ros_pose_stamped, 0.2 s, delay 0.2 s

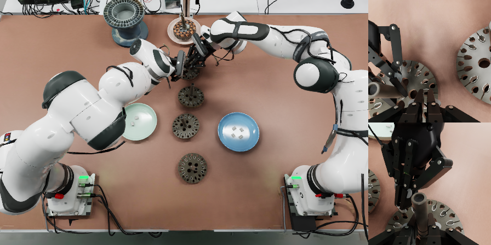R 589 4 56, -23 67 -70, 87 47 17, 18. L 541 23 53, 18 -55 -82, -94 16 -31, 8. Camera -93 25 1043, 34 0 -94, 0 -100 0
right_pose: {position: {x: 0.5887, y: 0.0041, z: 0.0557}, orientation: {x: -0.446, y: -0.808, z: -0.260, w: 0.284}}
right_gripper: {position: 0.0180}
left_pose: {position: {x: 0.5411, y: 0.0234, z: 0.0526}, orientation: {x: 0.584, y: -0.754, z: 0.284, w: 0.102}}
left_gripper: {position: 0.0082}

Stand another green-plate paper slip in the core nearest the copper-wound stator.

right_gripper: {position: 0.0000}
left_pose: {position: {x: 0.5411, y: 0.0214, z: 0.0524}, orientation: {x: 0.587, y: -0.751, z: 0.283, w: 0.107}}
left_gripper: {position: 0.0001}
